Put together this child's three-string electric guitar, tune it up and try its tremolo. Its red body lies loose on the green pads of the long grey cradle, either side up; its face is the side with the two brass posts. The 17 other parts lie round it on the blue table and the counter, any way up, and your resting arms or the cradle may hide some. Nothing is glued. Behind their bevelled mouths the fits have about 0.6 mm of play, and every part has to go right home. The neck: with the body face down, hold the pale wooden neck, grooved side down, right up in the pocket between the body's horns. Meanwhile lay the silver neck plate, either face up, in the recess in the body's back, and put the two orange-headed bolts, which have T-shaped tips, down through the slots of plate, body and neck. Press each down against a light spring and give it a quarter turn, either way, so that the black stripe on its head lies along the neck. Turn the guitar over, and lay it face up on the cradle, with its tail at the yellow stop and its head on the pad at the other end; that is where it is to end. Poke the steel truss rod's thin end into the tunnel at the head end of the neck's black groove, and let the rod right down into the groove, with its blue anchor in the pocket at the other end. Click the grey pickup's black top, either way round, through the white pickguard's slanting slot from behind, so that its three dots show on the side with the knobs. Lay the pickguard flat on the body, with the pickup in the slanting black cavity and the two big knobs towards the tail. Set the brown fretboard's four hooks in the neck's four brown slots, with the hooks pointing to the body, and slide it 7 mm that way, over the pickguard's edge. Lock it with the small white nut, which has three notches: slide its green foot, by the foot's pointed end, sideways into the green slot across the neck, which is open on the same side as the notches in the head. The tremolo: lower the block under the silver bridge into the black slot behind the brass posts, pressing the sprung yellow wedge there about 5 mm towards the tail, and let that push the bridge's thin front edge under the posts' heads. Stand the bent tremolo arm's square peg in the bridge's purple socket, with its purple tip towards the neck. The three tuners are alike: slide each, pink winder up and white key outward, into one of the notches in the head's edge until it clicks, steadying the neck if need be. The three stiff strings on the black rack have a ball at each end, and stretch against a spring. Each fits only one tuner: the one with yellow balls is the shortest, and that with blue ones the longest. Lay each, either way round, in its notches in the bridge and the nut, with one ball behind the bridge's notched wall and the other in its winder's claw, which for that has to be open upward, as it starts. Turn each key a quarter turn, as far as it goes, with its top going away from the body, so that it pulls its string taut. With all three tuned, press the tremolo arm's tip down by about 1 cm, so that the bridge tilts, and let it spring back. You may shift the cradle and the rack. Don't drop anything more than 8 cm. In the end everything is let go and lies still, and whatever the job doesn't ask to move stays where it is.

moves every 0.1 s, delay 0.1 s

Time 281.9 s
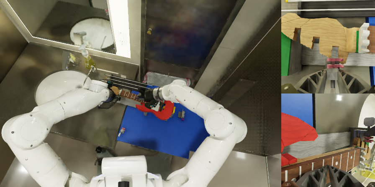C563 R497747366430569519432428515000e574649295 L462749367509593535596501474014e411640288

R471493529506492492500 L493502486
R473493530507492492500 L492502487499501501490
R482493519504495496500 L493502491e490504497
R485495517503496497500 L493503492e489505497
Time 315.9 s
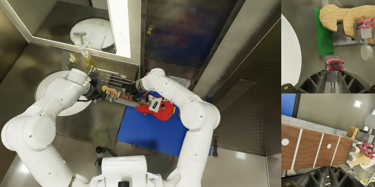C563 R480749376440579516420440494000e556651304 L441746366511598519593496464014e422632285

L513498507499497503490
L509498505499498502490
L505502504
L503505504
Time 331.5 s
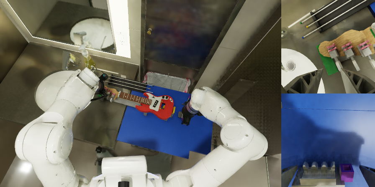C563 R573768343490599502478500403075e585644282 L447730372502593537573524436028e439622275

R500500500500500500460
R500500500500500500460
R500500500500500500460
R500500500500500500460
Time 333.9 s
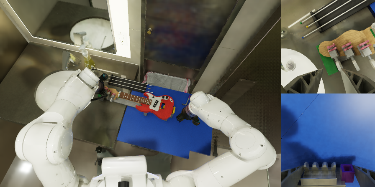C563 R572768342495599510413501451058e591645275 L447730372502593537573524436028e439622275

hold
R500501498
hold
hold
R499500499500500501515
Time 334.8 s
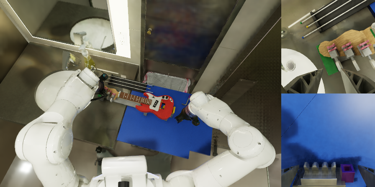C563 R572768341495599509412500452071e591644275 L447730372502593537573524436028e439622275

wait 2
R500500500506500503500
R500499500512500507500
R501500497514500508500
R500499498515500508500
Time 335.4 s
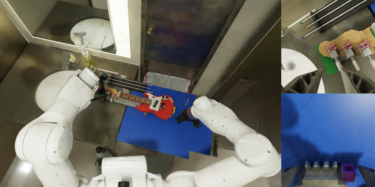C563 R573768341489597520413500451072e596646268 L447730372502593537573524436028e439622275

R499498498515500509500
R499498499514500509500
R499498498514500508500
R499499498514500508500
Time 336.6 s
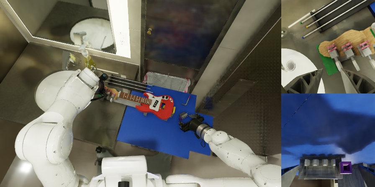C563 R572766341463566565413499451072e606654246 L447730372502593537573524436028e439622275

hold
R499502502
R499503504501501499500
R498504504
R497503501
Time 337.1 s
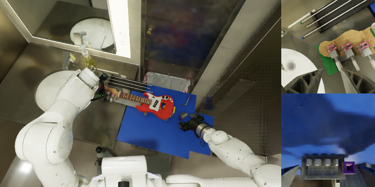C563 R573767342464566566412501452072e606655246 L447730372502593537573524436028e439622275

R498502500
hold
hold
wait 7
R500500499500500500460
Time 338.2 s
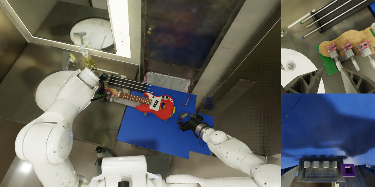C563 R572768342464566566412501452072e607656247 L447730372502593537573524436028e439622275

R500500499500500500460
R500500500500500500460
R500500500500500500460
R500500500500500500460
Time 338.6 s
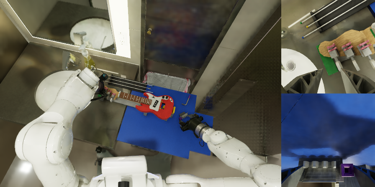C563 R572768342464566566412501452058e607655247 L447730372502593537573524436028e439622275

R500500500500500500460
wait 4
R499485501498502503490
R497470503497504505490
R494468508496508509490
R491475510494511512490
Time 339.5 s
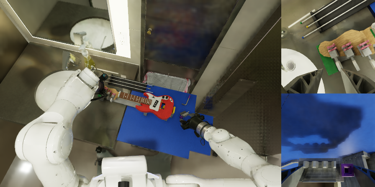C563 R571761343464567565410494457058e605651245 L447730372502593537573524436028e439622275

R490479510493511513490
R490479511494511513490
R490479511494511513490
R490479510493511513490
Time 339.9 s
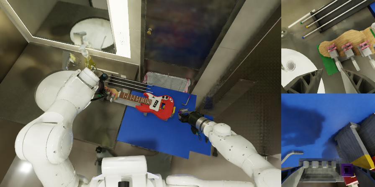C563 R568753346462567564407472475058e604649243 L447730372502593537573524436028e439622275

R492479511493511512490
R492480511493511512490
R492481511493512512490
R492482510492512512490
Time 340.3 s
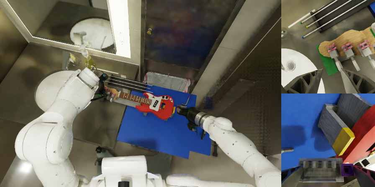C563 R564746349461568562412453495058e603648242 L447730372502593537573524436028e439622275

R491484509492511512490
R492484509492511512490
R492487508491511512490
R492488507490511511490
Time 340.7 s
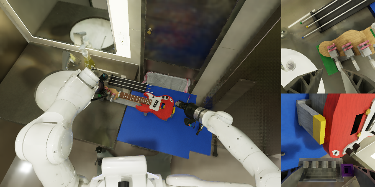C563 R560740352459569560422439517058e603649242 L447730372502593537573524436028e439622275

R492490506490511511490
R492491506490511511490
R493493505489511511490
R492494505489510510490e502504508
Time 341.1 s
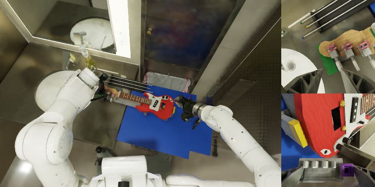C563 R557737354457571555438432539058e603649245 L447730372502593537573524436028e439622275

R493495504489510510490e502504509
R492495504489511510490
R493497504488511509490
R493498503487511509490
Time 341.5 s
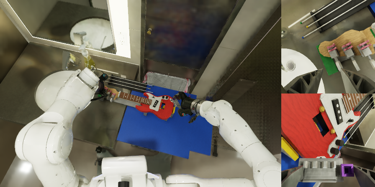C563 R553735355455574549455433560058e603649248 L447730372502593537573524436028e439622275

R494499503487511508490
R494499503487511508490
R494500502487511508490
R494501502487511507490
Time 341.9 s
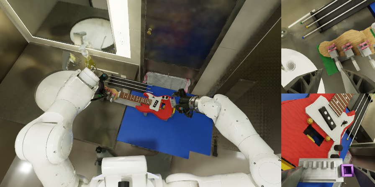C563 R550735355453578541474443578058e601647254 L447730372502593537573524436028e439622275

R493502502487511506490
R493502501486511506490e496500515
R493502501486511506490e497501515
R493501502487511507490
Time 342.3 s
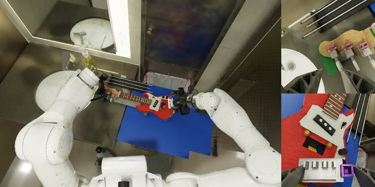C563 R547736355451581533493459591058e599646260 L447730372502593537573524436028e439622275

R493502501486511506490
R494502501486511505490
R494501502487510504490
R495502502488510504490
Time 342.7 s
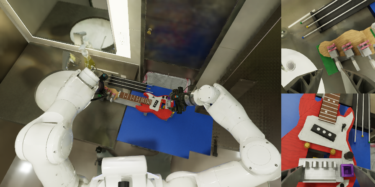C563 R544737355449583524511479597058e596645266 L447730372502593537573524436028e439622275

R496501502491508503490
R496501501491507503490
R494500501490508503490
R495501502491507502490
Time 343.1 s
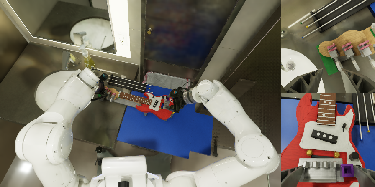C563 R542738355448583517523495597058e594645271 L447730372502593537573524436028e439622275

R498500502496504501490
hold
R500499502
R500498501
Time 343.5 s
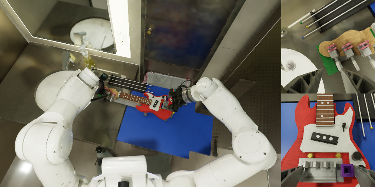C563 R541738355447584514528501596058e592645273 L447730372502593537573524436028e439622275

hold
hold
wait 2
R500504501
R499507502501500501490
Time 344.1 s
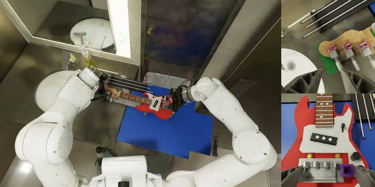C563 R541738355447584515528501596058e593645273 L447730372502593537573524436028e439622275

R499507501
R499506501501499501490
R499507500
R500507500
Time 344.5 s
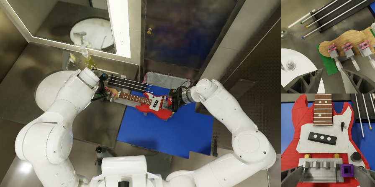C563 R541741356446583516528500596058e593646274 L447730372502593537573524436028e439622275

R500505500
R500503500
hold
hold
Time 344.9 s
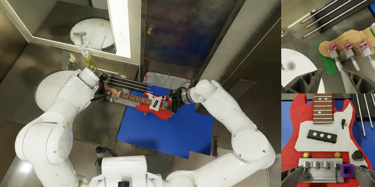C563 R541742356446583516528500596058e593647275 L447730372502593537573524436028e439622275

hold
R500503500
R501505500
R501504500
R501505500
R501506500500500501490
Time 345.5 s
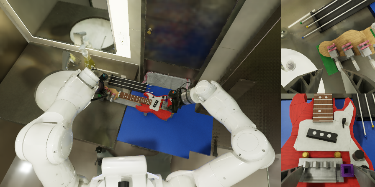C563 R540744356446583516528500596058e593647275 L447730372502593537573524436028e439622275

R501505500
R502503499
R502502499
R502502499
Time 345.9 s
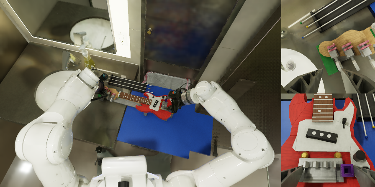C563 R540744356445582516527500596058e594648275 L447730372502593537573524436028e439622275

R503502499
R503502499
R502502499
R501502500
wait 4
R501502500
R502504499
R502505499
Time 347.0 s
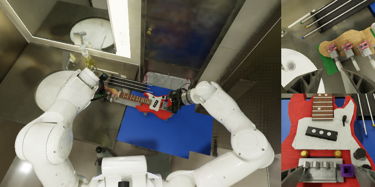C563 R541745356445582516528500596058e594649275 L447730372502593537573524436028e439622275

R501507500
R500505500
hold
hold
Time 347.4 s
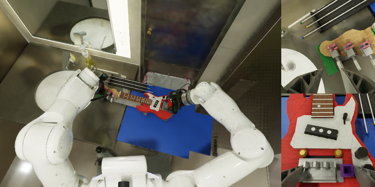C563 R541747356445582516527500596058e594649276 L447730372502593537573524436028e439622275

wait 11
R498501500
R496501501
R497501501
R498501501
hold
hold
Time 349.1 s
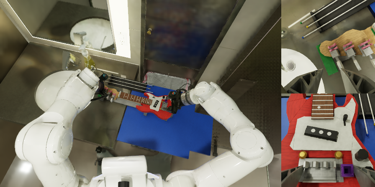C563 R540747356445582516527500596058e594649276 L447730372502593537573524436028e439622275

R499501500501500500514
R499501500501500500505
hold
R498499500
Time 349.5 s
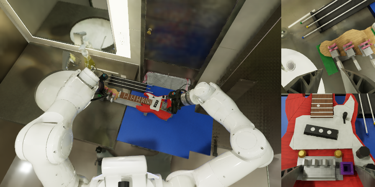C563 R541747356446582516527499596064e594649276 L447730372502593537573524436028e439622275

R498499500
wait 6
R506491498
R513482496
R523483492498502493485
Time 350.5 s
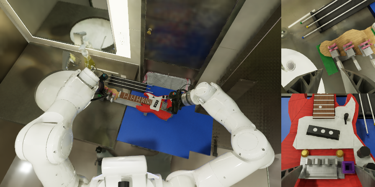C563 R542745355445582516527500596062e594648275 L447730372502593537573524436028e439622275

R529489488496503487485
R528496487495502484478
R528501489495502483484
R529508498495502484484
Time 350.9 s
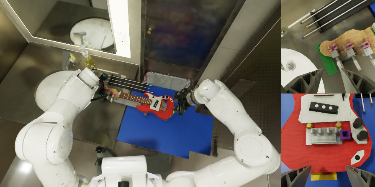C563 R553742351461591513531500595038e592642271 L447730372502593537573524436028e439622275

R531513506495502484491
R521510506496502490500
R516511511497502492500
R521516517497502490500e489508523
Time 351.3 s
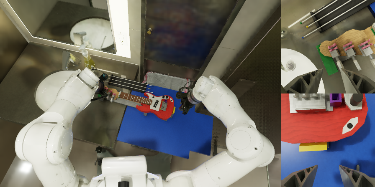C563 R563747352479597508533499594026e585639276 L447730372502593537573524436028e439622275

R521516518498501490500e489510524
R513510511499501494500
R510508510499501495500
R511508511499501495500
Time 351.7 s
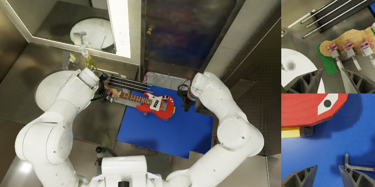C563 R570752357490599506535498594026e581642284 L447730372502593537573524436028e439622275

R511508510499501495500
R509506508499501496500
R506504507499500496500
R505503506499500497500
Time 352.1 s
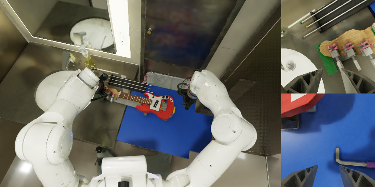C563 R574755361496600505536497593026e579644288 L447730372502593537573524436028e439622275

R504503505
R505503505499501498500
R504503505
R503502505500500498500
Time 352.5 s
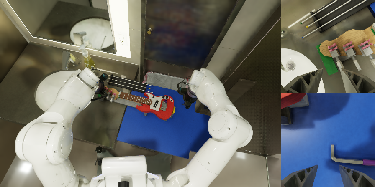C563 R576757363499600503537497593026e577646291 L447730372502593537573524436028e439622275

R503502503
R501500502
R501499502
R501499502
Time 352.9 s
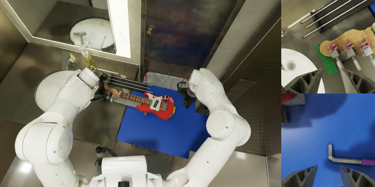C563 R576758363500600503537497593026e576646292 L447730372502593537573524436028e439622275

hold
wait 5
R500510500
R500518501499501499500
R500519500
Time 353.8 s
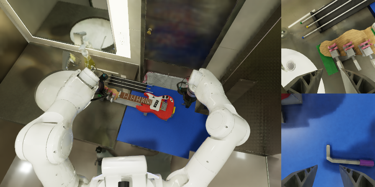C563 R577760364501600503537497593026e576647293 L447730372502593537573524436028e439622275

R500515501
R501512501
R500510501
R500507501
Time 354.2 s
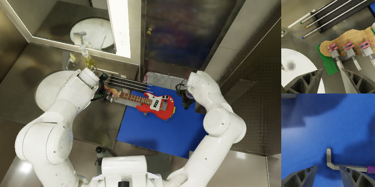C563 R577766364502600502537497593026e576651295 L447730372502593537573524436028e439622275

R500506501
R500506501
R499507501
R499507501
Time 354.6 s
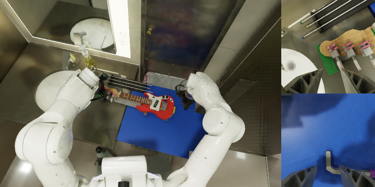C563 R577768364502600502537497593026e575652296 L447730372502593537573524436028e439622275

R500505500
R500502500
hold
hold
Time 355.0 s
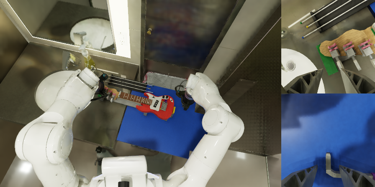C563 R577770364502600502537497593026e576653297 L447730372502593537573524436028e439622275

hold
R500501500501500501474
R500501500500500500474
R500500500500500500489
hold
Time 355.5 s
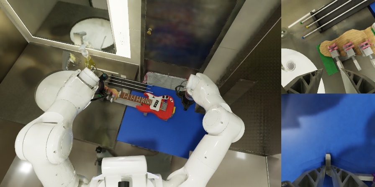C563 R577770364501600503537497593005e576653296 L447730372502593537573524436028e439622275

hold
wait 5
R498485501501497501496
R497470502503494501496
R499477502503496500496
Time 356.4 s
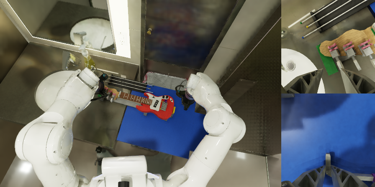C563 R576766365500600504534496594005e576651295 L447730372502593537573524436028e439622275

R496487502504492502496
R493489503507485503496
R492486506509483502496 L508499497500508501500
R491488505509483502496 L515497495499516502500
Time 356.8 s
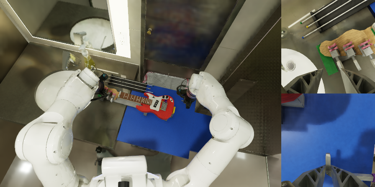C563 R574759367496599513519488597005e579647290 L448730372503593537571525434028e439622275

R492489505509483501496 L519496493499519502500
R493489504510484501496 L519496494500519501500
R491489505510484500496 L519496494500519501500
R492490504510484500496 L519497493500519502500
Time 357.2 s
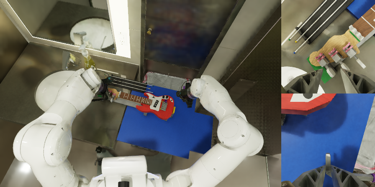C563 R571755369490596525495474597005e584644283 L455729370510593535550526417028e438622274

R491489505510484499496e513500484 L519496494501519501500e490500499
R492490504511484499496 L519495494501519501500e488500499
R489489505511484499496 L520496493501519501496
R491489504511484498496 L521496493502520501500
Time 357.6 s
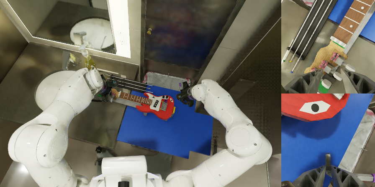C563 R567750372483591537473460587005e588643277 L462728367517593532524527407027e436622274

R491489504511484497496 L519496494502519500500
R491490503511485497496 L519496493502519500500
R490490502511485497496 L518496493503519500500
R490490501511485497496 L519496494503519500500
